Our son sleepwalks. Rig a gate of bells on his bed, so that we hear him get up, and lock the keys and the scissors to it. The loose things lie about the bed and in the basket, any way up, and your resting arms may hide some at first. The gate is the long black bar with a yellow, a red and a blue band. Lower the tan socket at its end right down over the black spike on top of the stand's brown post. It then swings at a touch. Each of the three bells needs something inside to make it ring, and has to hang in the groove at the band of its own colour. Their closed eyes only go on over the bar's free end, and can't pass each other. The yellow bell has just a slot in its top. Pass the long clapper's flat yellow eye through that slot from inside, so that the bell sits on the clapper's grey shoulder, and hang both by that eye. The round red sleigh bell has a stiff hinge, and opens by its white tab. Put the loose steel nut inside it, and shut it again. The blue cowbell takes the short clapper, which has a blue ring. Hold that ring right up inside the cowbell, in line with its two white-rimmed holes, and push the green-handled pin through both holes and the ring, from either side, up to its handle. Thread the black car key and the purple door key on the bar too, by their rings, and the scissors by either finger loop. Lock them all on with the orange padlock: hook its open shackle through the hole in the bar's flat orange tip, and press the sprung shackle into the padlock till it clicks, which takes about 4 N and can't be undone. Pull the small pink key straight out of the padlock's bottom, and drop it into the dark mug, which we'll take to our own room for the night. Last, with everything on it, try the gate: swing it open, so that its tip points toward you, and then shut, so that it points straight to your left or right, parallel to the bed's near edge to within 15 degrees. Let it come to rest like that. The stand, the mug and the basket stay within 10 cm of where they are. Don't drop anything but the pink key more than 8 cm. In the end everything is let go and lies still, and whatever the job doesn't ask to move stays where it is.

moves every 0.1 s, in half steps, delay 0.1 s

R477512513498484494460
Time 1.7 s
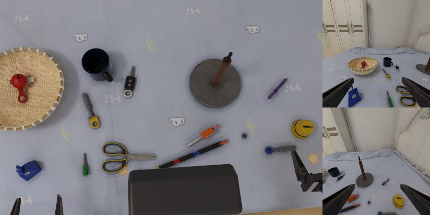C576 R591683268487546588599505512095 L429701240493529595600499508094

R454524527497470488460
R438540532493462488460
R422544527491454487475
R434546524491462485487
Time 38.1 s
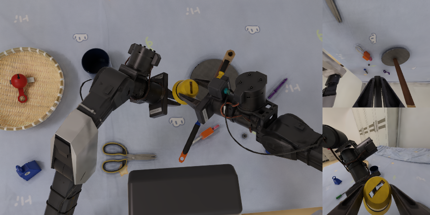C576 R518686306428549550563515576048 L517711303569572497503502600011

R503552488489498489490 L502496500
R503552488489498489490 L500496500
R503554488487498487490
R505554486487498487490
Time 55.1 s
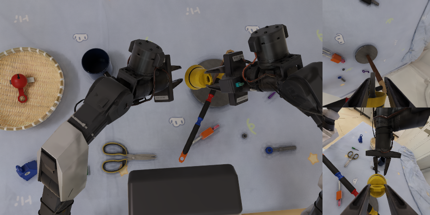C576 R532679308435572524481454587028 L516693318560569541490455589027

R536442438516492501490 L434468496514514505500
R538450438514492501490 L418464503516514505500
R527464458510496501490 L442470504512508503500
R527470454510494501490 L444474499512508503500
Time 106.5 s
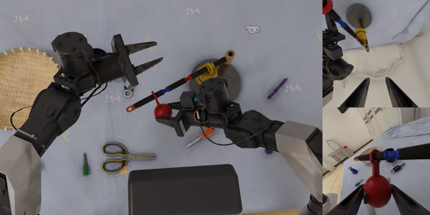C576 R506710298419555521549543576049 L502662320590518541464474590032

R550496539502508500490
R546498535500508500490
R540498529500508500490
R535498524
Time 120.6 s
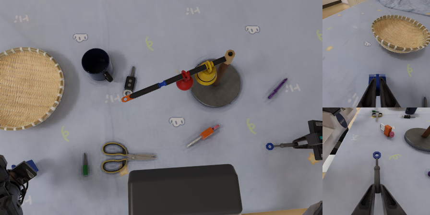C576 R604742277450586495492501600011 L402727259471587541583501556005

R449486513504500500490 L519496519504516500496
R439488516500504502490 L525496522504522502496
R423484519502502504490 L531496524504526502496
R449488513 L523498515502518500496
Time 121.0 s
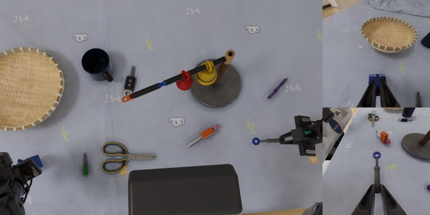C576 R591740281449586497496502600011 L407726264477585547590501543005

R449488511504500502490 L523498515502516500496
R439488516500504502490 L529498520502522502496
R423486519502502504490 L535498524504526502496
R451492513 L523498517502516500496
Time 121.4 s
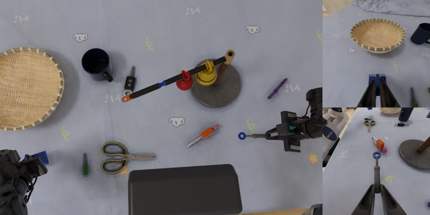C576 R582738283448585498499502600011 L411726267481584550595502532005

R451492511502500500490 L523500515502516500496
R439494512498506500490 L529500520502522502496
R419490515500502504490 L537502524504526502496
R447494509 L525502516502516500496
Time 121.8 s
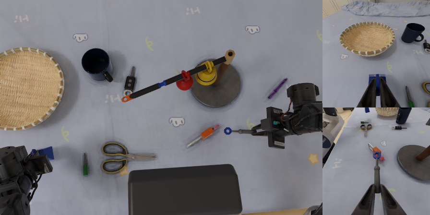C576 R571736286448585499503503600011 L416725270487583554598503520005

R449494507500502500490 L525504516500516500496
R440496506498508498490 L531504518500522500496
R417494507500506502490 L539504524502526500496
R446494505 L525502518502516500496
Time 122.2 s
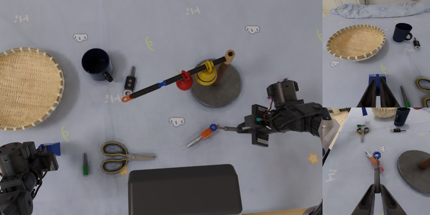C576 R560736288448585500508504600011 L421725274493582557600504506005

R448498501498504500490 L527504518502516500496
R438502502496510496490 L533504520502522502496
R418502499498508496490 L541504525502526502496
R444504497 L527504518502516500496
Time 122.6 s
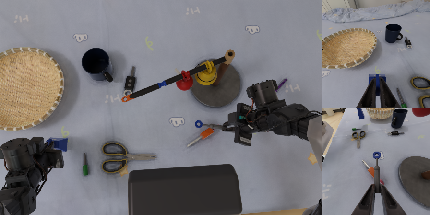C576 R549735289450586503515505599011 L426725277500581559600505493005

R446508497498504498490 L527504518502516500496
R438512500498512496490 L535504520502522502496
R418512497498512496490 L543504525502526500496
R444510495498506498490 L529504516502516500496
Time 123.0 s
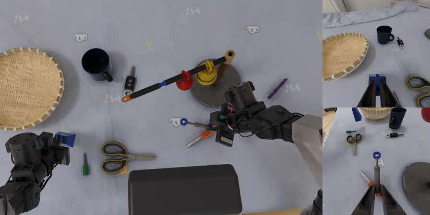C576 R536735289453588507524505597011 L433726281508580560597507478005

R444514499500504498490 L529506514502516500496
R438518504502510496490 L537506518502522502496
R420522501502510498490 L545506523502526502496
R446520497 L531506516502516500496
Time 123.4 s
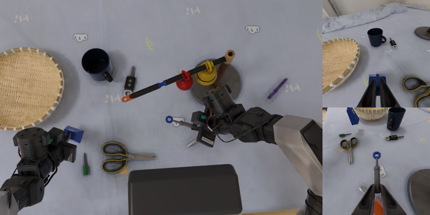C576 R526736290455588511530503595011 L438726284514579560594508468005

R448522497502504498490 L531506514502516500496
R438524502504510500490 L537506514502522500496
R420526499504508502490 L547506519504526500496
R448526497 L531506514502516500496
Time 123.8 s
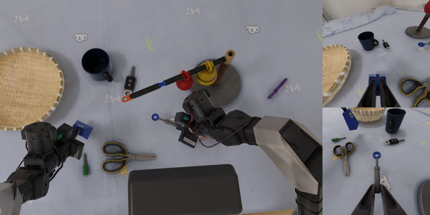C576 R515739291455588517536501593011 L444726287521577560589510456005

R452532495502504500490 L533508512502516500496
R452536497502506502490 L537508514502520500496
R446538491502504502490 L541508515502522500496
R459536489500504500490 L533508512502516500496
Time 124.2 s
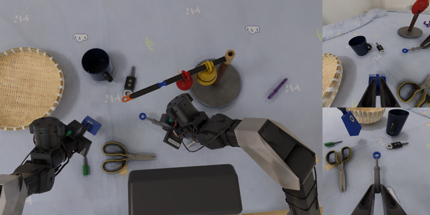C576 R504744291455587521540499591011 L451727291529576558582512444005

R472534492 L520506505500510500496
R484534495 L510504501
R490532495 L504502500
R494522496500502500490 L504502500
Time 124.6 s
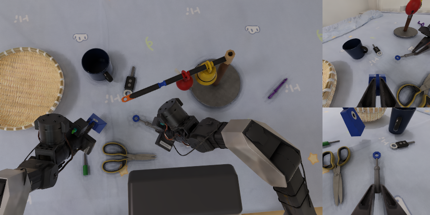C576 R500749290455587521541499591011 L453728291531576558580513441005

R496520496 L504502500
R498520496 L504502500
R500524494
R502524496
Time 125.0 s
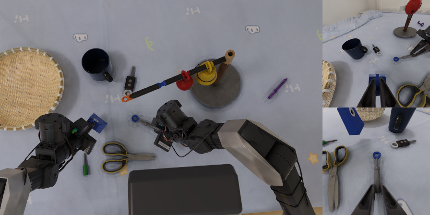C576 R499751291454586523542498591011 L453728291531576557579512440005

R500524496
R500518496
R502514496
R502508498
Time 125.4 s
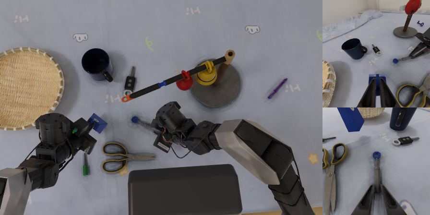C576 R499753290455586523542499591011 L453728291531576557579512440005

R502506498
R500506498
R500506498
R500506498
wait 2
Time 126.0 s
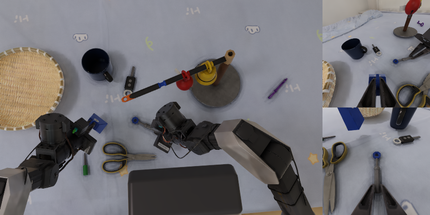C576 R499754290455586522542499591011 L453728291531576557579512440005

hold
R502500500500500500540
R500500500500500500540
R500500500500500500540
R500500500500498500524
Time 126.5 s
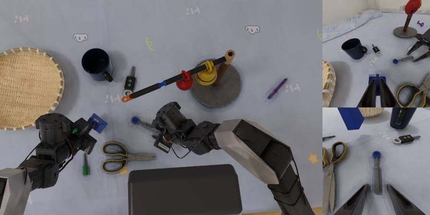C576 R499754290455586522542499591052 L453728291531576557579512440005

R500500500500498500511
hold
hold
hold
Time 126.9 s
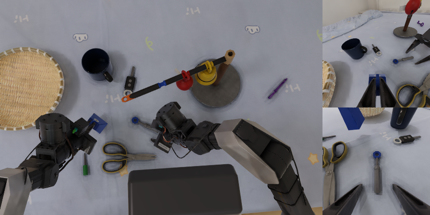C576 R499754290455586522542499591062 L453728291531576557579512440005

hold
R517468491 L532480500504512496496
R533438484 L564458500508526493496
R528404494506488506500 L588442503513536491496
R513386509511476515500 L592432506513536489496
R507386512513470519500 L592430502513536489496
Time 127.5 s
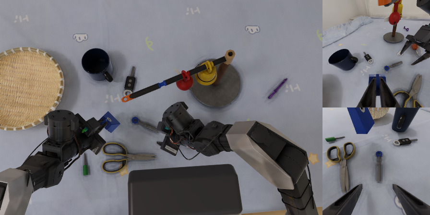C576 R504745287453586518535499594062 L466722291544572553568512427005

R509392511513472519500 L588430497513536489496
R509400509513472517500 L585432493513534489496
R512406507513470517500 L581434491513534489496
R513416509511472517500 L579444491511532489496
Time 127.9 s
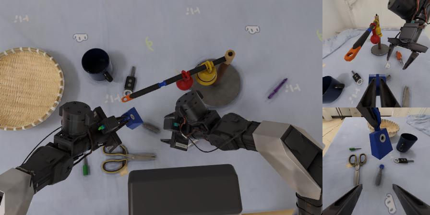C576 R506726287439579510509494599062 L484708290563564544547514413005

R515422511509476515500 L574454495509530489496
R513440511507484510500 L556472495506522492496
R513444511507484510500 L555478493504520494496
R514448507507482508500 L557478491504522494496
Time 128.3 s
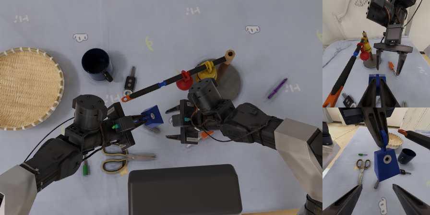C576 R508715288432573503494490599062 L496701289573558535532516407005

R513450511507486508500 L557476493504520492496
R509458509506488508500 L544484497502514494496
R508462504504488508500 L528488496502510496496
R504462502504488506500 L514492497502506496496
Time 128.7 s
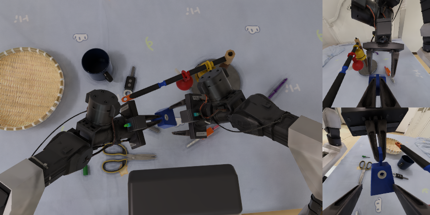C576 R511709290429571500486487598062 L503698288578556530524517404005

R502466502504490506500 L506494498
R502474502504494504500
R504480502504494504500
R504478502504494504500
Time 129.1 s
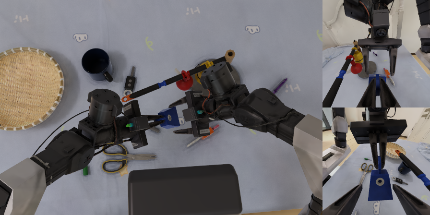C576 R511704289427569496480485597062 L505697288579554528523517404005

R506476504502494504500
R504476502502494504500
R504482504
R502490502
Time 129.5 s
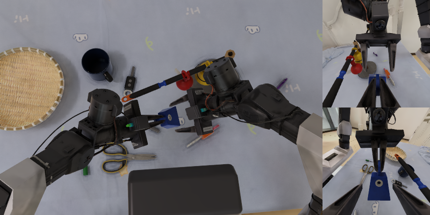C576 R512700290426567493476483596062 L505697288579554529523518404005

R500494502
R500496500
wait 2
R490508499
R482518501
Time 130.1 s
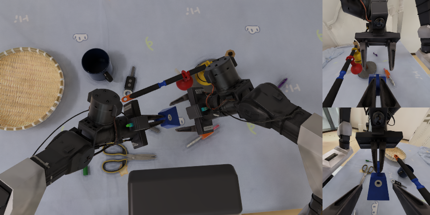C576 R512700290426567494476482595062 L505697288579554529523518404005

R480522501500502502500
R482526497
R488522497
R488516497
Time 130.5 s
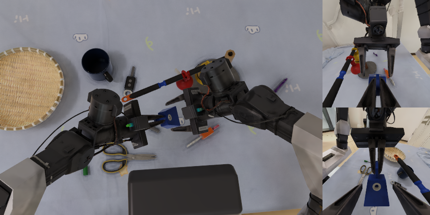C576 R509702290425565495477481596063 L505697288579554529523518404005

R488516497
R486516497
R486516497
R488514497
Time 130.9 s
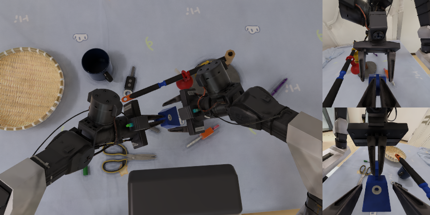C576 R506705290425565495477481596063 L505697288579554529523518404005

R494510498
R498506498
R498504498
R498504500
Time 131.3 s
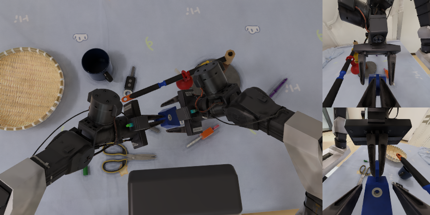C576 R506705290425566494477482596063 L505697288579554529523518404005

R498504498
hold
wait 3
R500500500498500500460
R500500500498500500460
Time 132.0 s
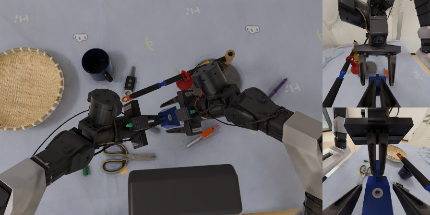C576 R506706290425566494477482596050 L505697288579554529523518404005

R500500500500500500460
R500500500500500500460
R500500500500500500460
R500500500500500500460
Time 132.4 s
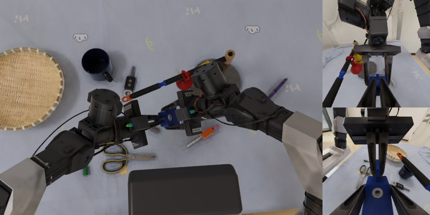C576 R506706290425566494477482596044 L505697288579554528522517404005

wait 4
L500500500500500500532
L500500500500500500532
L500500500500500502524
L500500500500500502506
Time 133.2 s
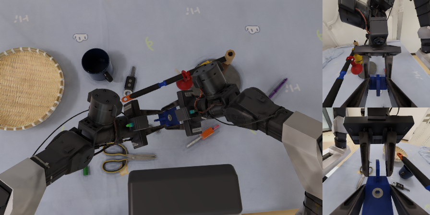C576 R506706290425566494477482596044 L505697288579554529522518404035

hold
hold
hold
L477484491
L453468483
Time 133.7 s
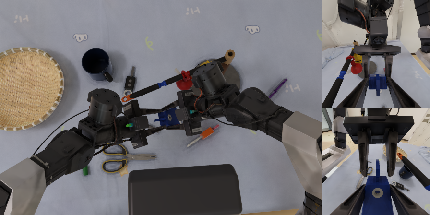C576 R506706290425566494477482596044 L504698287579555527521517404036

L451462487
R527502488494508498490 L470486494504500508500
R554506473490518495490 L490514497501504520500
R566504468490522495490 L500528500499506524500
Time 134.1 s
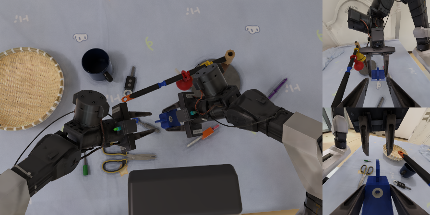C576 R509709287426568494482488598044 L497695285575560528520520404036

R566496466494522500490 L508528500499508522500
R566500464492522500490 L510530499497510524500
R564502462490520497490 L510528499497508524500
R562504462492522498490 L510526499499508524500
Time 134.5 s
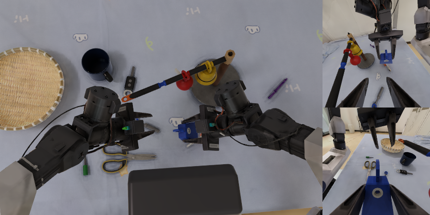C576 R520710281427569499495495600044 L498699285567570524512522403036

R561506458492522498490 L510526495498510526500
R561508456492522498490 L512526495499510524500
R561508458492522498490 L512526495499510524500
R561510456492522498490 L508530493499510524500
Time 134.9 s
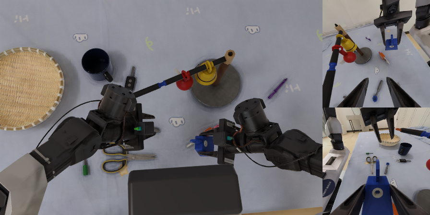C576 R532714272430571505512504599044 L499704285554582520502523403036

R557512455494522500490 L508528493499508524500
R534504474498514500490 L509534491498510528500
R515496491 L511538489498516534500
R502492502 L511546489496518536500
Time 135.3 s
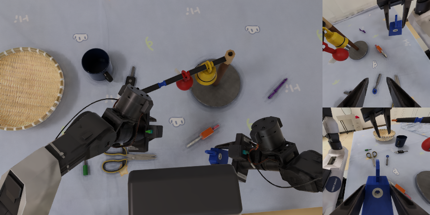C576 R540716266432572509521508597044 L499709283538591517490523403036

R500496502 L512552493496516536500
L514560501496516536500
L516566505494516536500
L517578513494514538500
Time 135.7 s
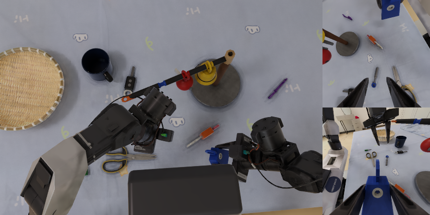C576 R540715266432572510521507597044 L500717284516598513475517405036

L517586519496514538500
L513564511495510524500
L507564508495508522500
L501558512499508524500
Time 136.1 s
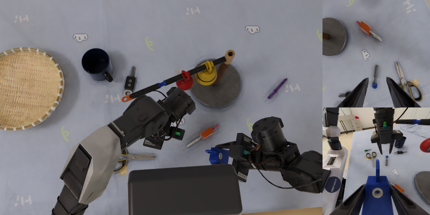C576 R540715266432572510521507597044 L502728286498599511466510406036

L505558514499508522500
L506546502497506516500
L502540500497504512500
L498534500497504512500
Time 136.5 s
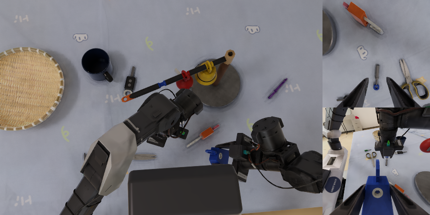C576 R540715266431572510521507597044 L502735288488599511462506408036

L498530504499504512500
L498530502499504512500
L498528500497504510500
L500524500498504508500
